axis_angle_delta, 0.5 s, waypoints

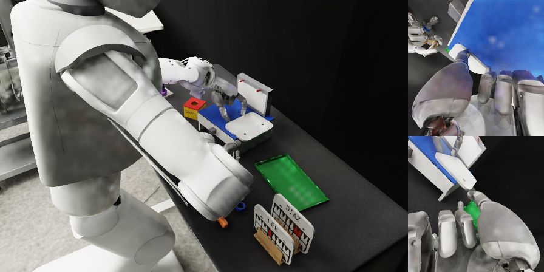R 390 -140 95, 83 55 -7, 6 4 100, 24, tips -49 -77 196, -46 -107 195, -30 -74 98, -9 -79 96, 11 -86 85. L 482 12 103, 2 -42 -91, 99 11 -3, 62, tips -59 58 199, -57 133 200, -25 80 101, -5 81 94, 14 86 83. Camera -126 -782 819, 40 66 -63, 86 -52 0

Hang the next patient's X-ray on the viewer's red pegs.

right position: 4.2 2.5 0.1; rotation: -0.12 -0.99 0.03 0.2; gripper: 2.6; index: 0.0 0.0 0.0; ring: 0.0 0.0 0.0
left position: -0.2 1.6 1.2; rotation: 0.72 -0.37 0.59 0.1; gripper: 6.5; thumb: 0.0 0.0 0.0; index: 0.0 -0.1 0.0
